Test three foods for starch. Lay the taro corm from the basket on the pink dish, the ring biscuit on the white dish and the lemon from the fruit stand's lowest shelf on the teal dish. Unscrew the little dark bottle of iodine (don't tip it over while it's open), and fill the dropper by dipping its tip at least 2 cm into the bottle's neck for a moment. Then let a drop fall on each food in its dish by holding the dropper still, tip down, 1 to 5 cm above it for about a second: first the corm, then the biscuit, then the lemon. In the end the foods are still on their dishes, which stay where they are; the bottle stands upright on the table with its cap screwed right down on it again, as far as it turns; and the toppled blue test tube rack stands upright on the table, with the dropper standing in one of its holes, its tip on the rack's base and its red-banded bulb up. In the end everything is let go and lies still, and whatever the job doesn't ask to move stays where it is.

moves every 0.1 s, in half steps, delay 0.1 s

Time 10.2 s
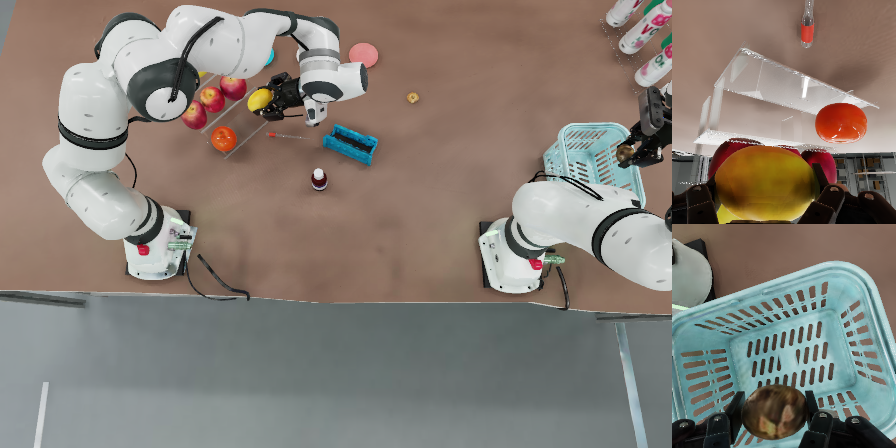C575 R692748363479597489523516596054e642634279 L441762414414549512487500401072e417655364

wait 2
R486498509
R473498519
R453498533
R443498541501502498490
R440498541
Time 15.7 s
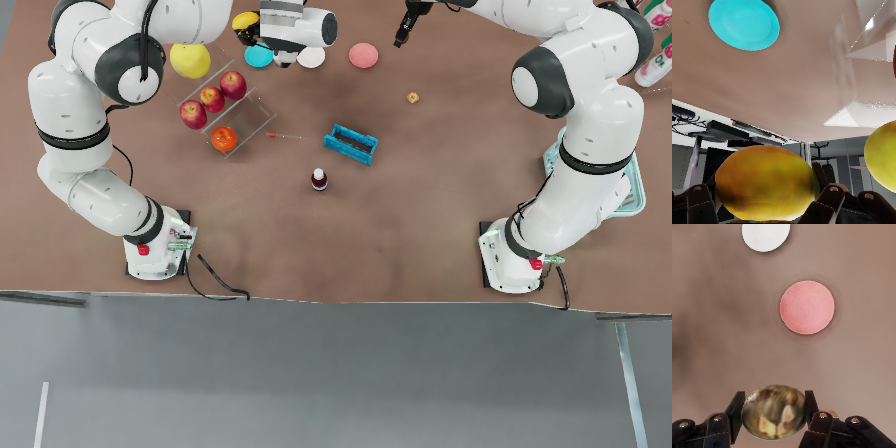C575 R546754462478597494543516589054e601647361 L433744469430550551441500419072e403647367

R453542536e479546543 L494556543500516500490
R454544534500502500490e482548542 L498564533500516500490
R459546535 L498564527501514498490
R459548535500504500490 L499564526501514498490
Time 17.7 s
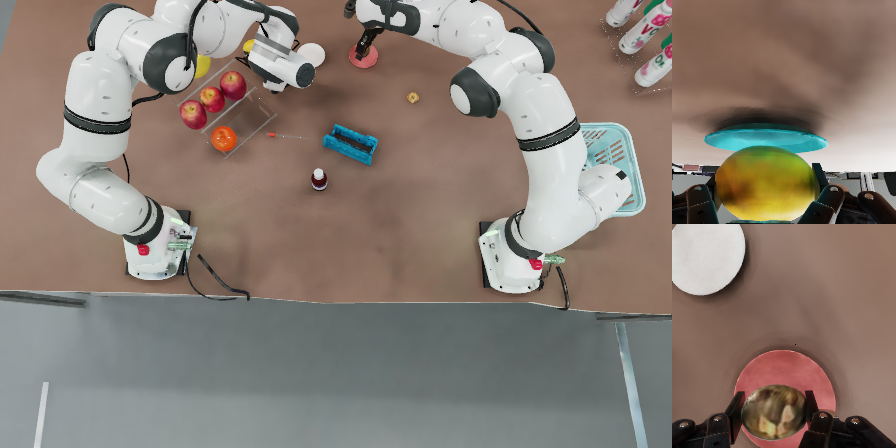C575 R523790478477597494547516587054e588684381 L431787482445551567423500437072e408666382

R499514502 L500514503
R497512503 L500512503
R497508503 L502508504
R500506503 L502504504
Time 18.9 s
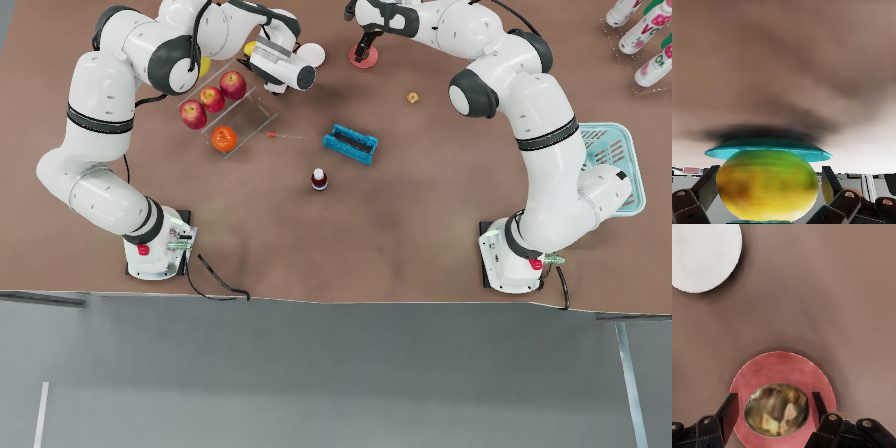C575 R523793478477597495547516587066e588685381 L431790483445550567423500437087e409667382

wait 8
R504474501 L509476489
R507448501 L517452478
R522422490500498500494 L528424461
R534420476502494501494 L532414451
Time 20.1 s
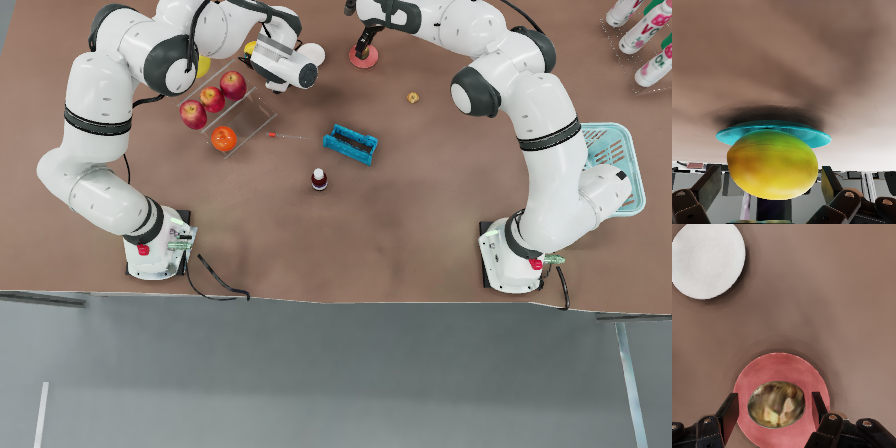C575 R524784479477597495546515587064e589679379 L435782479446550567422500437087e408662379

R548456460505490507500 L536444452487506499460
R553488451506486508500 L537472455474512496460
R556510448508486509500 L535496456466516494460
R552502450508486509500 L537498455464518495460
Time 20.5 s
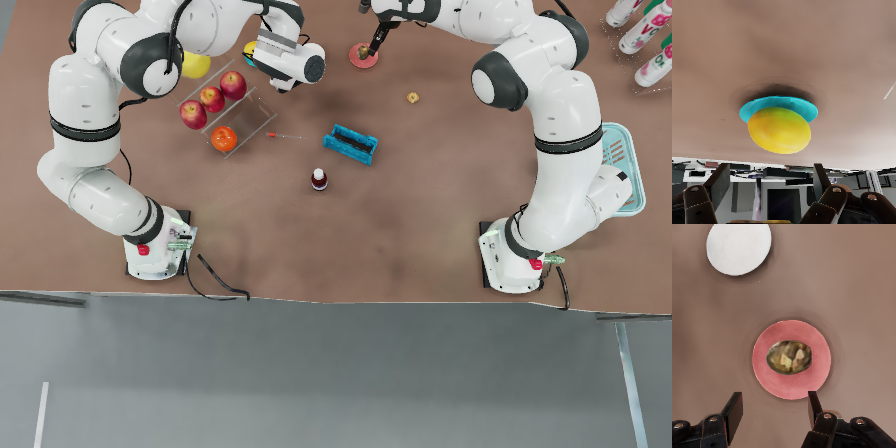C575 R535779471473596497537513592059e595663374 L444774470452561562418492444065e405654373

R552496450506486511500 L545500449464516495464
R553498448506486511500 L545500449466516494474
R552500450508486509500 L544500453466516494483
R550498448508486509500 L541498453464516495493
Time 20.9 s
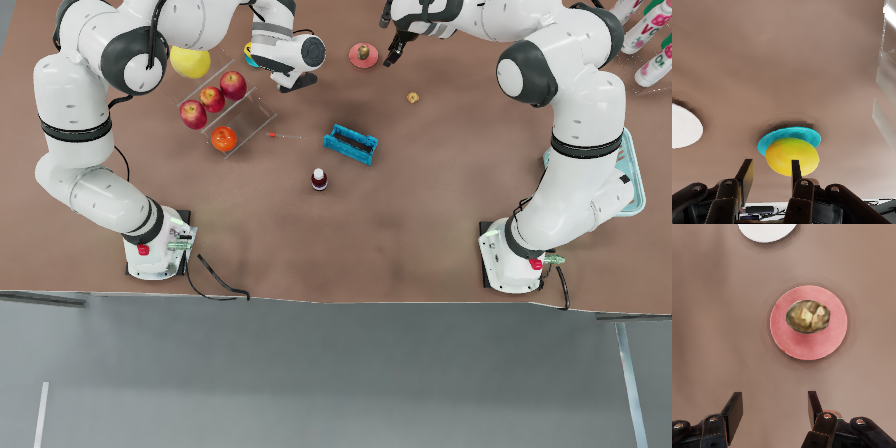C575 R546779462467594499526510596059e603653369 L454774460462578550411483458029e401650372

R550496448508486509500 L543500450463516497500
R553498451508486509500 L546498450464518495500
R553500451508486509500 L545498452466516494500
R549498450506486511500 L545500452464516495500
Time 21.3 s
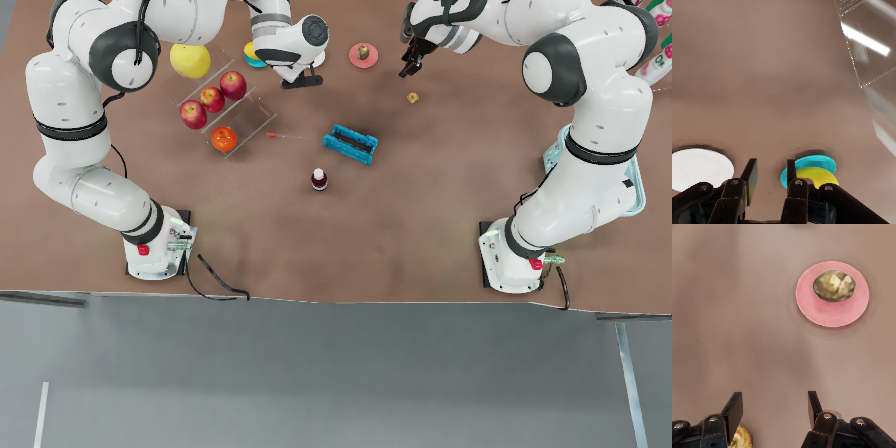C575 R557779453461592500516506599059e610645364 L463774450470590533406478475029e399649373

R549498450506486511500 L544500453464516495500
R552498450508486509500 L545500452463516497500
R552498450508486509500 L545498452464518495500
R550498448508486509500 L545496452464518495500
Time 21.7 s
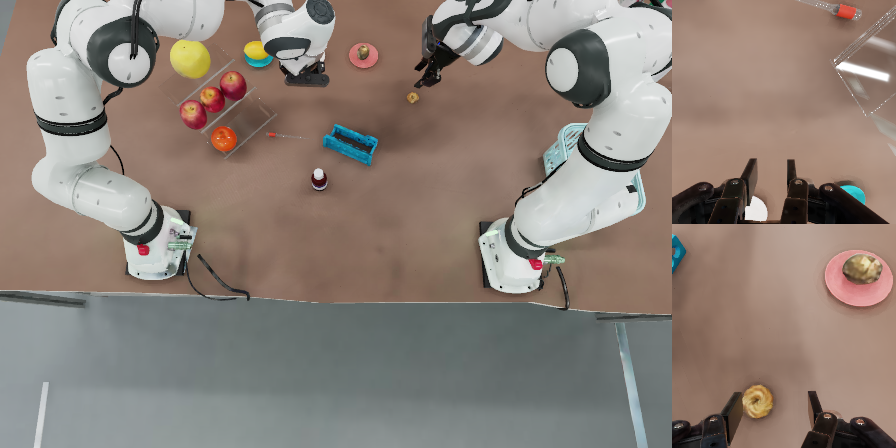C575 R568779443455589500505502600059e616640360 L473774440476596512403477493029e398652376

R529496470503492505500 L545496452464516495500
R506496487 L544496453463516497500
R490498499 L546496453463516497500
R495502496 L545496452464516495500
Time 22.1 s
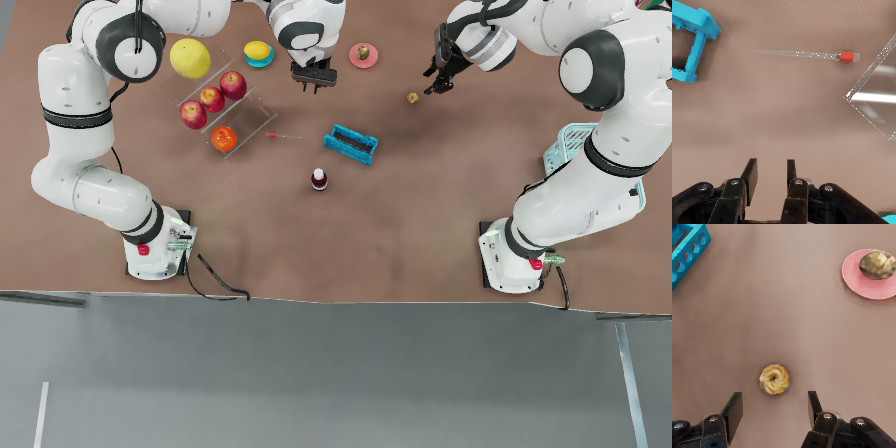C575 R571778439453588500501500600059e619638357 L483774429480597489402481511029e401659381

L545496452464518495500
L546496453464518495500
L527496475480508499500
L523496480482508500500
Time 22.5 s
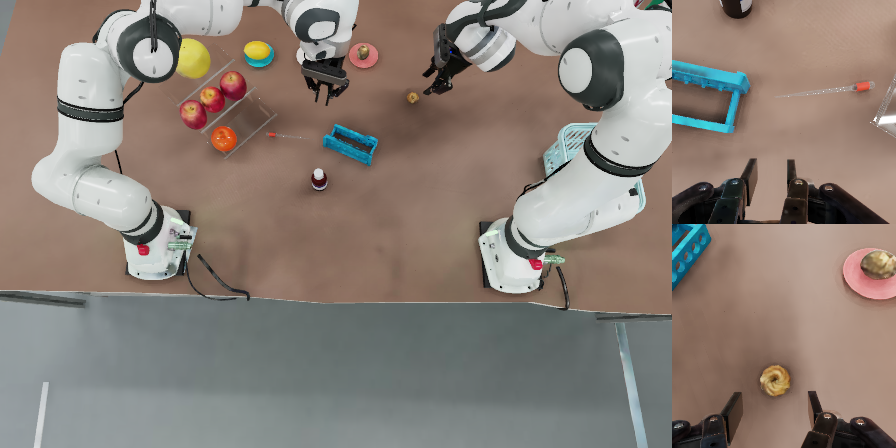C575 R571778439453588500501501600059e619638357 L491774421481593470404488525029e405669386

L521492473480510499500
L529494470476510497500
L517500486489506498500
L509494489490504499500
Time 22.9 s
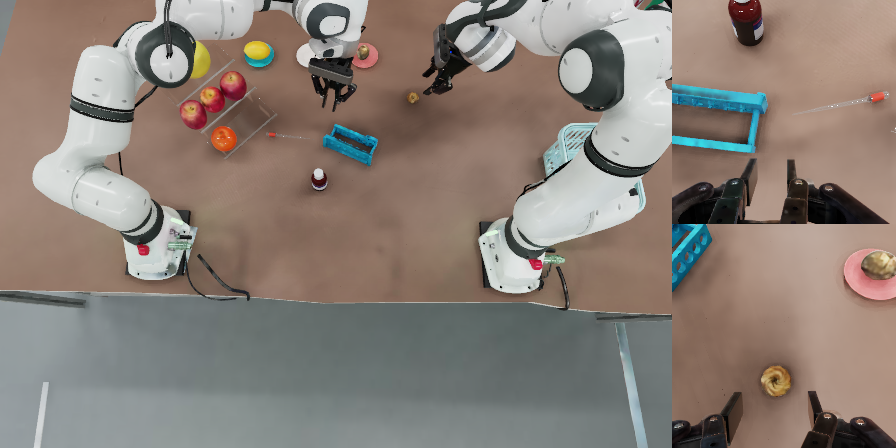C575 R571778439453588500501501600059e619638357 L496774416480589459405494532029e410676387

L509492487490506499500
L513496485487506499500
L512500489490504499500
L509494492492504501500
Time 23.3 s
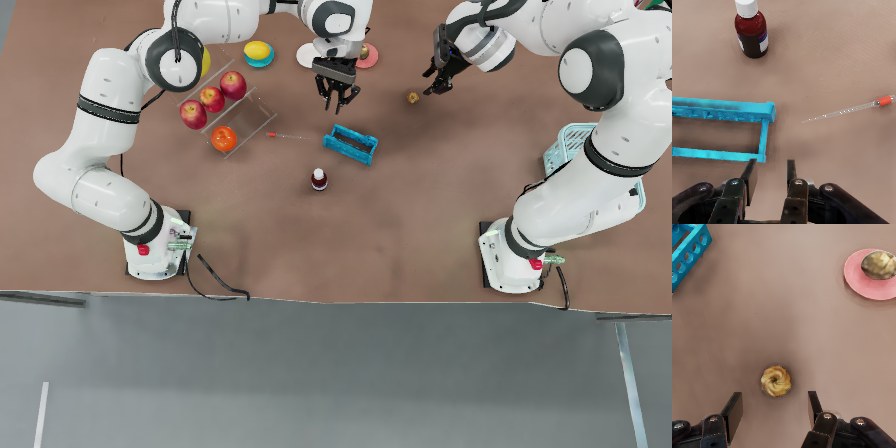C575 R571778439453588500501501600059e619638357 L498774413480586454407497536029e413681387

L508494491493504499500
L511496488493504499500
L506498490493502499500
L501496498
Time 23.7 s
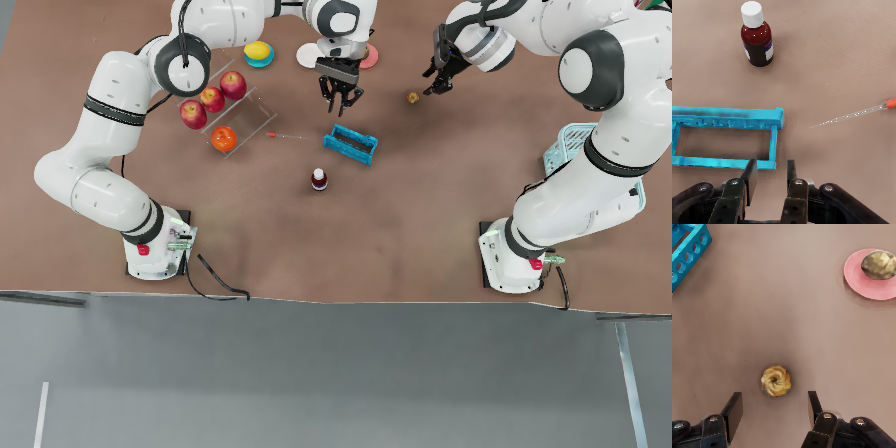C575 R571778439453588500501501600059e619638357 L500774411479584450408500538029e415685387

L499496502
L497496500
hold
L497496500
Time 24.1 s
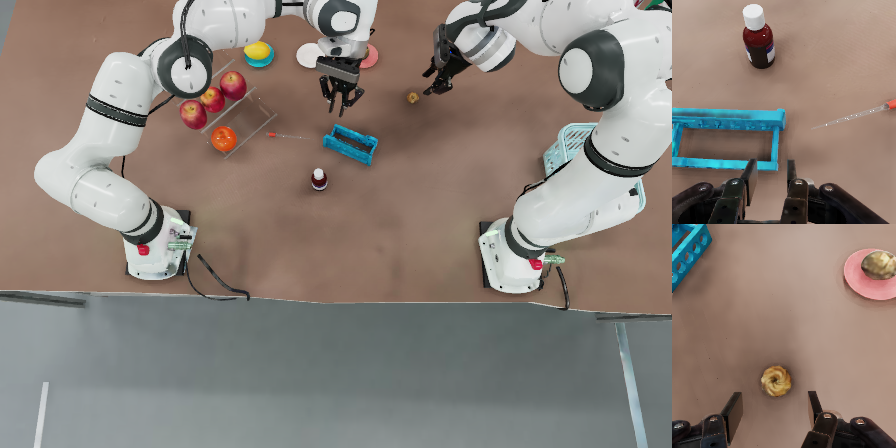C575 R571778439453588500501501600059e619638357 L500773411479584450408500538029e416686387

hold
hold
hold
hold
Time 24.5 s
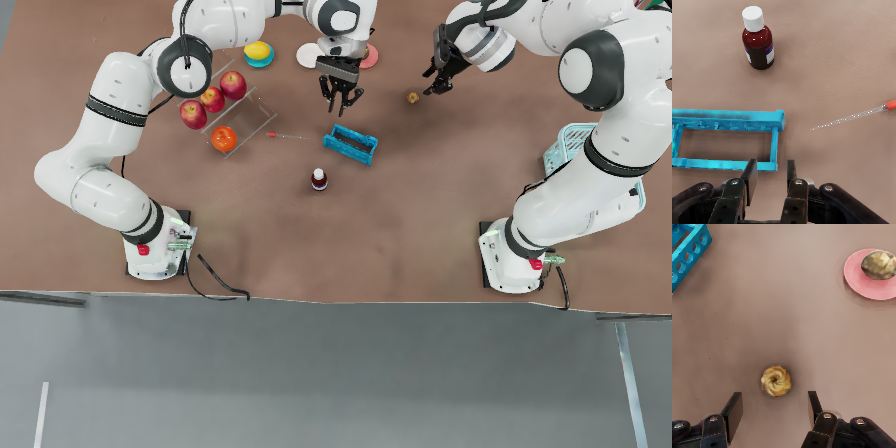C575 R571778439453588500501501600059e619638357 L500773411479584450408500538029e416686387

hold
R494510498 L502510491500506500500
R490520494 L503520484500510500500
R480538499 L500538476500506500500
R475550502 L494548476
R473548506 L486550477
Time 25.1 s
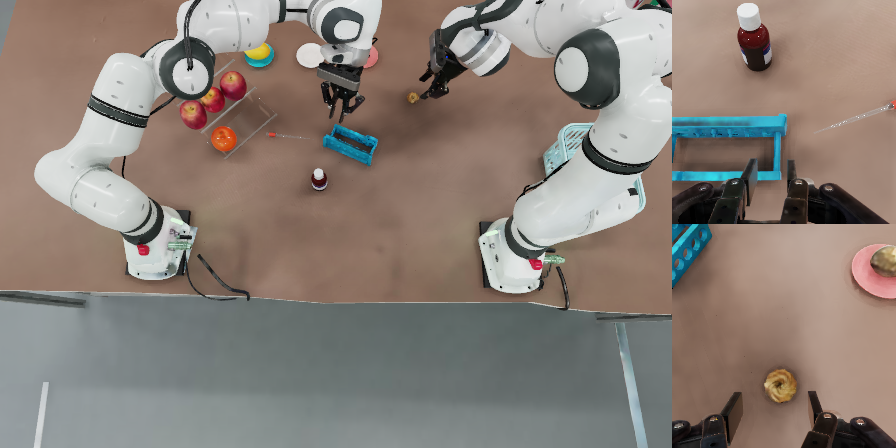C575 R568784438453588499501501600059e617640360 L500779406477584450409500542029e416686387

R479540506 L485546474
R486526507 L491536477
R488522505 L493532481
R490518505 L494522489
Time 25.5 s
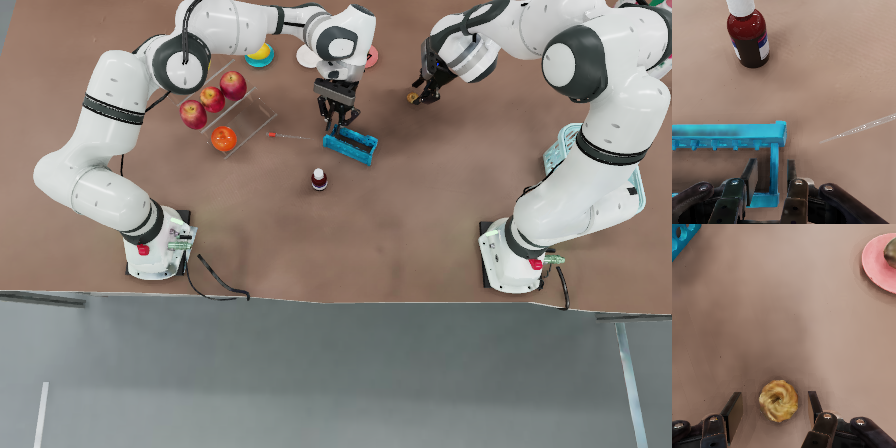C575 R564791438453588500501501600059e615645365 L497787402477584450409500542029e413685388

R492516503 L494518492
R495512503 L497514495
R495510503 L497512495
R496506505 L498508499
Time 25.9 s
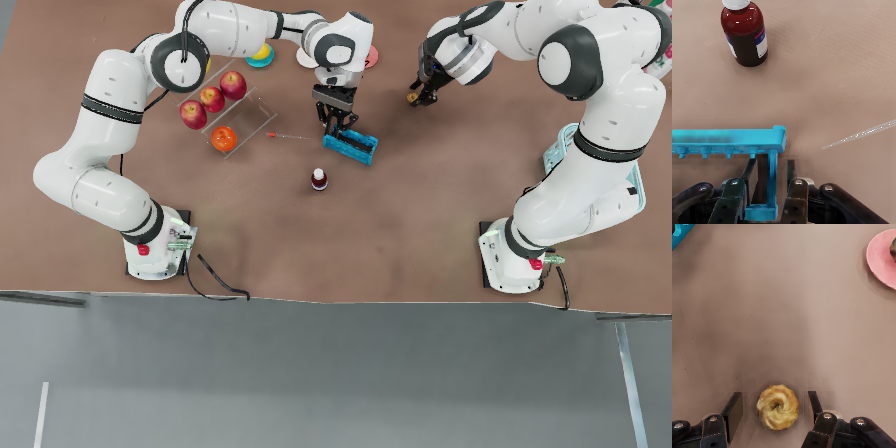C575 R563793438453588500501501600059e615646367 L496790400477584450409500542029e412684389

R499504504
R499502504502500501460 L500500503502500501471
R500502503502500501460 L502500501502500501471
R500502503502500501460 L502500501500500500473
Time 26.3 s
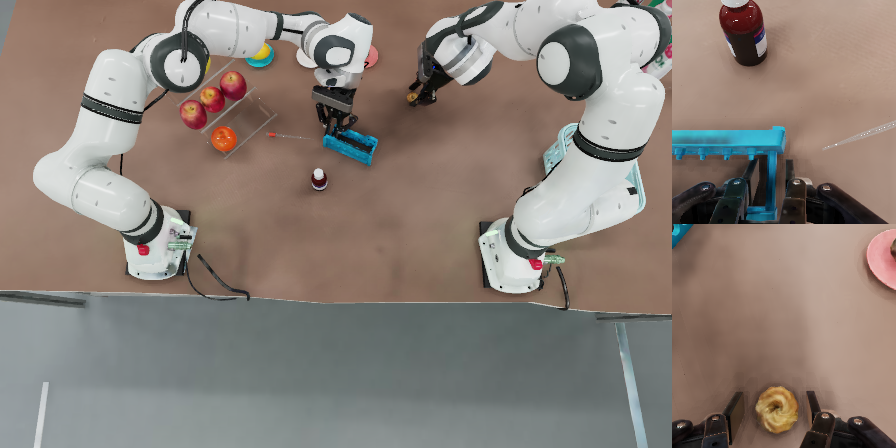C575 R563793438453588500501501600048e615646367 L496791400477584450409500542017e412684389

R500502503500500500460 L499502502500500500483
R499502502500500500461 L499502502500500500492
R499502502500500500462 L500502500500502500492
R500502500500500500462 L500502500500502500492
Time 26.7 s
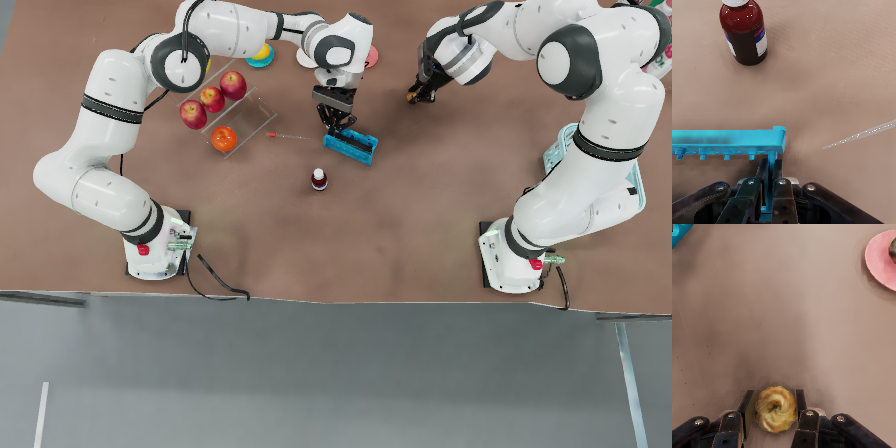C575 R563793439453588500501500600038e615646367 L496791400477584451409500542008e412684389

hold
hold
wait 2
R500476500 L500476500
R500452500 L500450500
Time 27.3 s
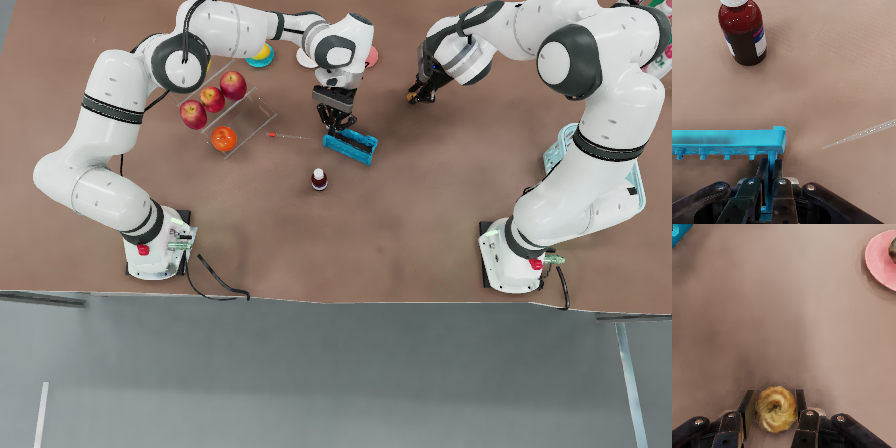C575 R563793439453588500501500600038e615645366 L496790400476584451409500542008e412683388

R501430498 L498428499
R502428494 L498426496
R502462494 L500462494
R501488496 L501490496
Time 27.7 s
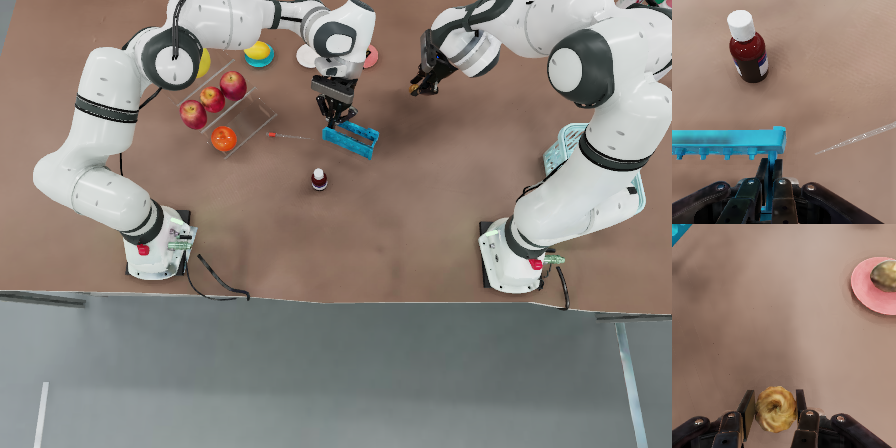C575 R563781439452588501501500600038e616641360 L496778400476584451410499543008e411679387

R503502497
hold
R500494500 L502492501
R500496497 L500492500
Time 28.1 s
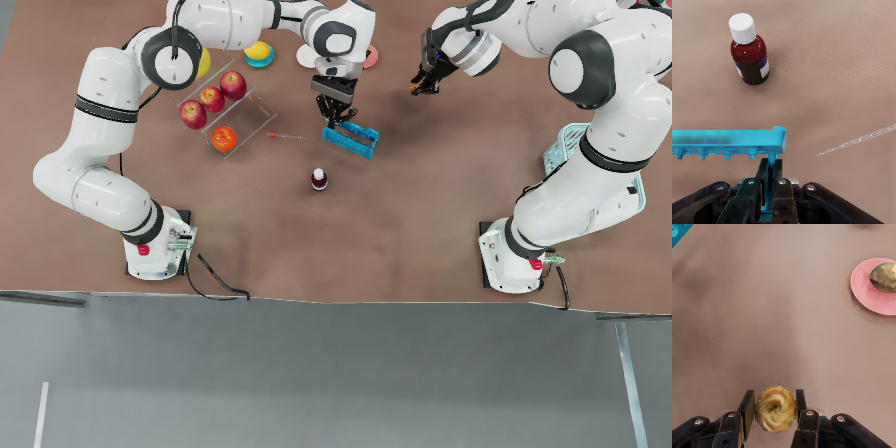C575 R563781439453588500501500600038e616640359 L497779400476584451410500543008e411679387

L500494497
hold
hold
hold
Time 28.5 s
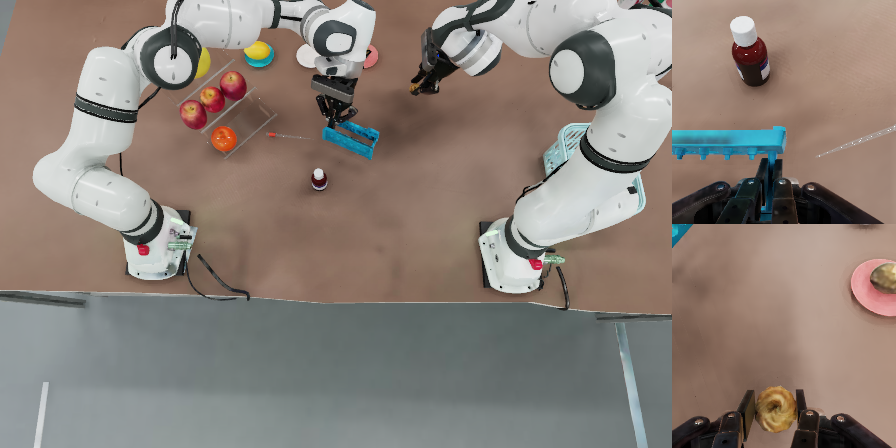C575 R563781439453588500501500600038e616640359 L496778400476584451410500543008e410677387

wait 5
R486498507500504500490 L503502503508496499492
R473494513500506500490 L506502502517494499492
R452490525501512498490 L506502502530492497492
R441492531501516498490 L506502502537490497492
R437492533501516498490 L507502504538488496492
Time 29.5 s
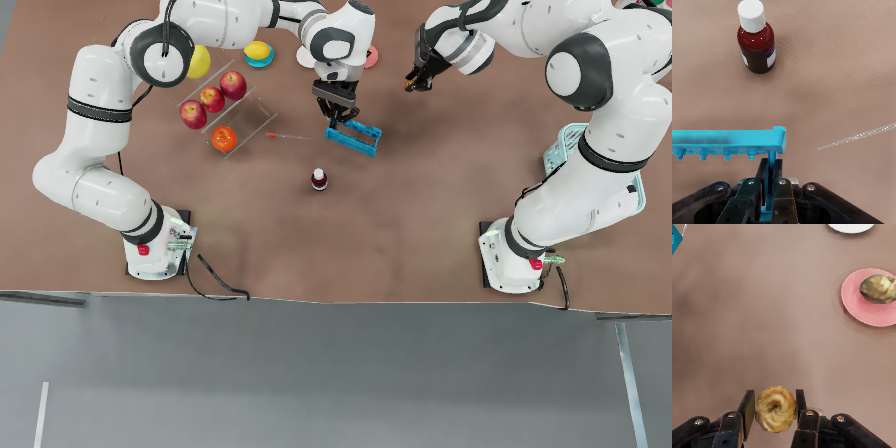C575 R555779442453588504509500600038e613641360 L499778401481592466407494536008e409670384

R438490531500514500490 L509504502537488497492
R443490535500516500490 L510504506538488496492
R443490535500516500490 L510504504540488497492
R440494533501516498490 L510502504540488497492
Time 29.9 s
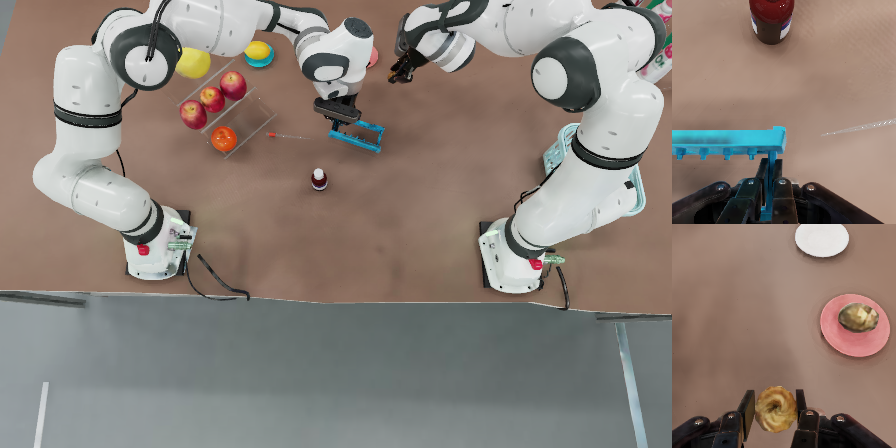C575 R542776449454588509520501598038e608644361 L501778401485598490404488525008e407659377

R440494533501516498490 L509502508538488496492
R439494534500516500490 L512504508538488496492
R440494535500516500490 L511502509538488496492
R440496535500516500490 L512500508540490497492
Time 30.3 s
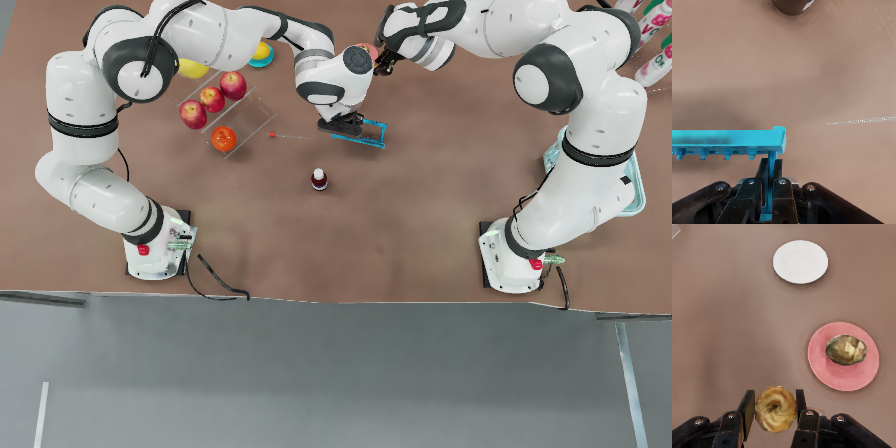C575 R529774455455588514532501595038e601648362 L503778402487598516402485512008e410653368

R439498534501516498490 L512500508540490497492
R439502534501516498490 L511500509540488497492
R440504535501516498490 L513500509538488496492
R440508535500516500490 L513498509540488497492
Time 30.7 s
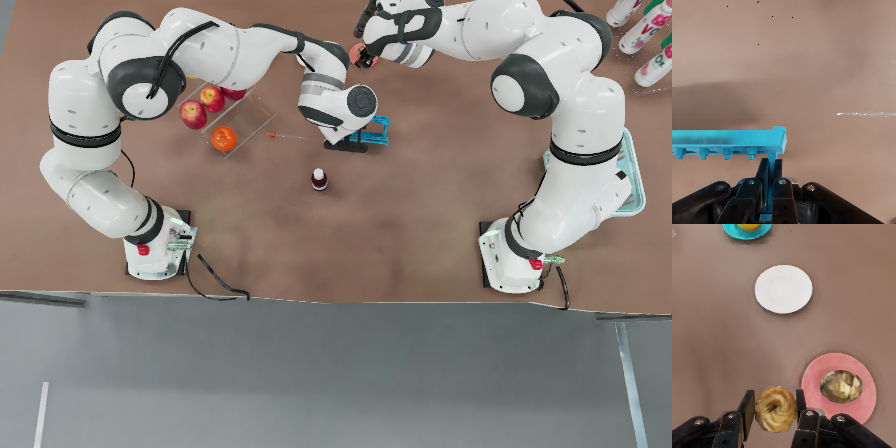C575 R517774461457588520543500591038e593654364 L505778403487590541401486500008e415651360

R440508535500516500490 L512498511540488497492
R440512535501516498490 L513498509540488497492
R439512534501516498490 L515500507540488497492
R439514534500516500490 L515498510540488497492
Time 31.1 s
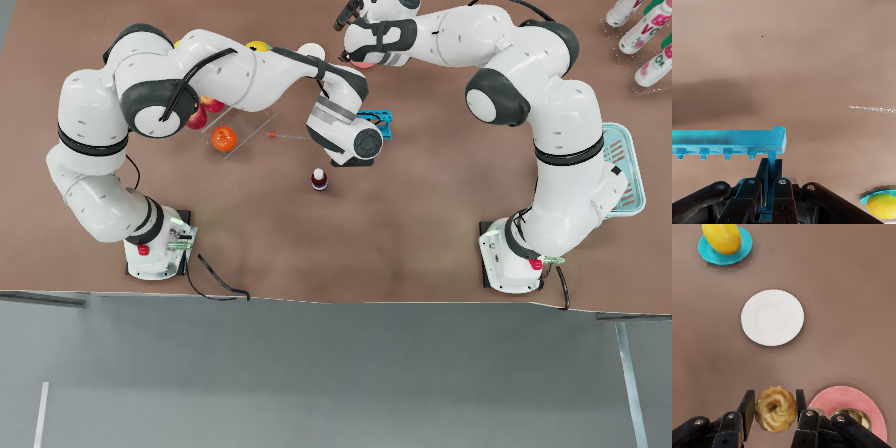C575 R504775467460588525553500585038e584662365 L507778404484576563401490487008e422654354

R440514535500514500490 L516498509541488496492
R442512537500514500490 L516498509538488496492
R439510534500516500490 L515498507540488497492
R437510533501516498490 L513510506530490497492
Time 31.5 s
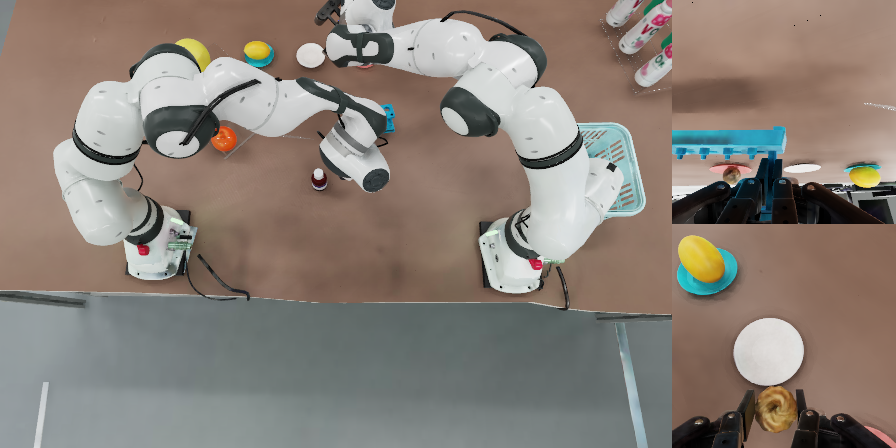C575 R492777473462588529562501578038e575674365 L509778405479557580403497477008e431661348

R439510534501516498490 L510526506521494497492
R441520534500516500490 L506534508508498499492
R450526530498516499490 L503528508
R470520522500510497490 L504514501
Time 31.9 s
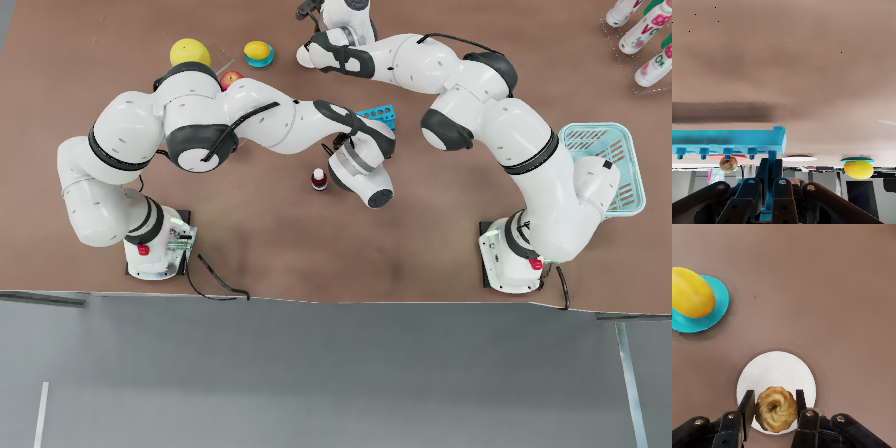C575 R480781479467588533571500570038e569688366 L510784406478550584403500474008e436668346

R482524511 L504508501
R492528506 L505508504
R493536508 L505512504
R493522505 L505506504
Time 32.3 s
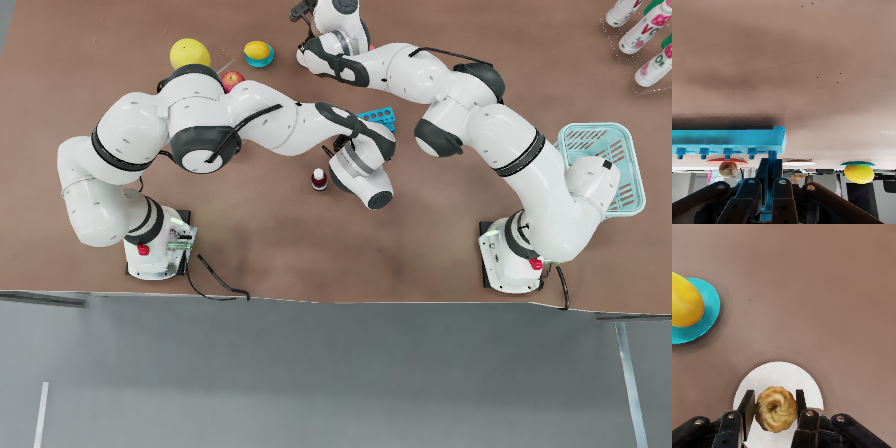C575 R478787480468589534572499569038e568698367 L510786406478550584403500474008e437669346

R496514502 L504502501
R500514500 L504502501
R500520500 L503504503
R497514503 L503504503
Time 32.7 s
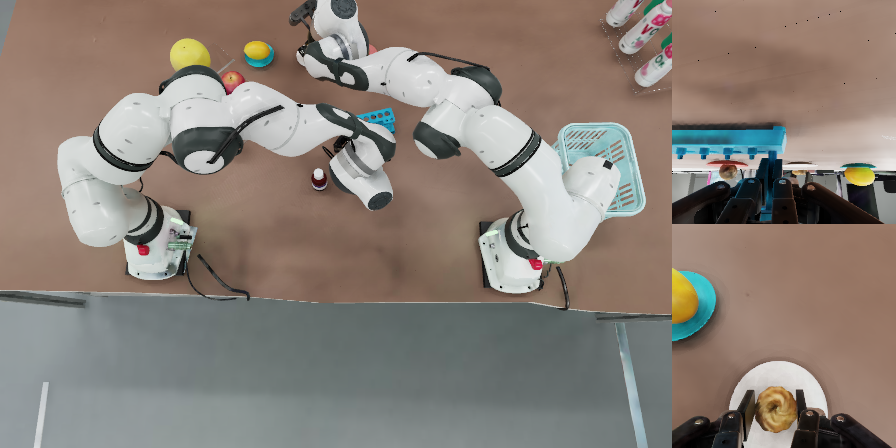C575 R478790480469589534572499569038e569702368 L510787405478550584403500474008e437670346

R496510502 L505500504
R499514502 L503500503
R500514500 L503500503
R499512502 L503500503502500501523
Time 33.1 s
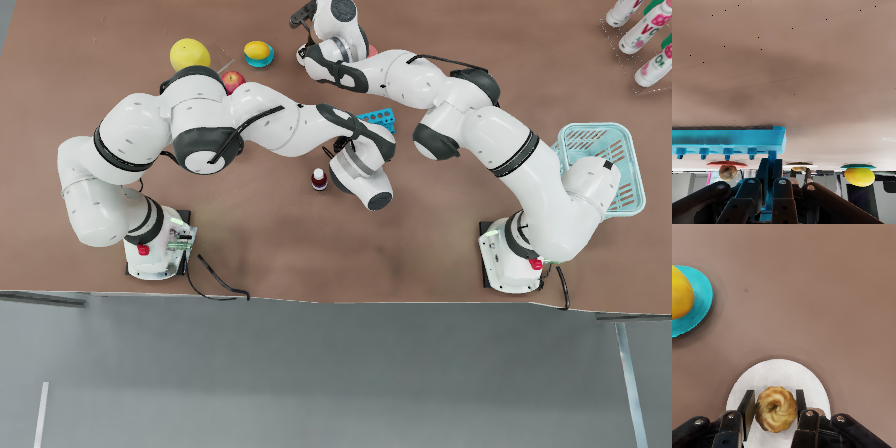C575 R478792480468589534572499569038e569704368 L510787406478550584403500474008e438671346

R499508502 L504500501500500500523
R499508502 L502498501500500500522
R499504502 L500498500500500500513
R497502500500500503514
